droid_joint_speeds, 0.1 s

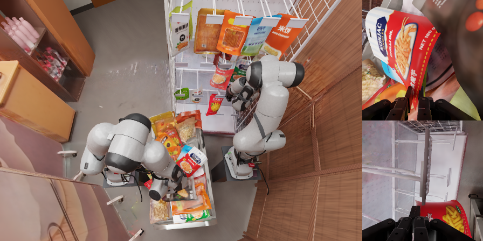R joints 3 26 -14 -146 -49 194 132, 498 -405 118, 33 3 -95, -95 4 -32, 2. L joints -99 30 -11 -147 97 138 -83, -43 29 53, 52 -32 -80, -67 43 -61, 13. Camera -244 9 1275, 42 -3 -91, -5 -100 1

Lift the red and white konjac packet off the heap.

[0.00, 0.00, 0.00, 0.00, 0.00, 0.00, 0.00, 0.98, 0.00, 0.00, 0.00, 0.00, 0.00, 0.00, 0.00, 1.00]
